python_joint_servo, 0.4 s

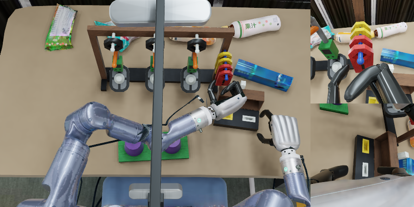R joints -34 -102 64 -101 -157 24 27, 322 -326 131, 40 54 -74, 90 -9 42, 50, tips -13 87 137, -25 123 153, -27 73 96, -43 81 86, -57 79 69. L joints -95 -109 -20 -72 44 43 130, 437 -206 197, 83 4 -56, -2 -100 -10, 53, tips 23 80 131, 44 122 147, 37 72 86, 53 78 76, 67 77 62. Camera -72 0 1278, 38 0 -93, 1 -100 0
right.servo_j([-0.602, -1.782, 1.113, -1.759, -2.734, 0.413, 0.475])
right.gripper.move(0.050)
right.move_thumb(-0.013, 0.087, 0.137)
right.move_index(-0.025, 0.123, 0.153)
right.move_middle(-0.027, 0.073, 0.096)
right.move_ring(-0.043, 0.081, 0.086)
right.move_little(-0.057, 0.079, 0.069)
left.servo_j([-1.660, -1.906, -0.342, -1.254, 0.771, 0.758, 2.268])
left.gripper.move(0.053)
left.move_thumb(0.023, 0.080, 0.131)
left.move_index(0.044, 0.122, 0.147)
left.move_middle(0.037, 0.072, 0.086)
left.move_ring(0.053, 0.078, 0.076)
left.move_little(0.067, 0.077, 0.062)

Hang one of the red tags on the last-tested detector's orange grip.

right.gripper.move(0.054)
right.move_thumb(-0.013, 0.087, 0.136)
left.servo_j([-1.651, -1.930, -0.338, -1.179, 0.838, 0.719, 2.200])
left.gripper.move(0.058)
left.move_thumb(0.023, 0.081, 0.131)
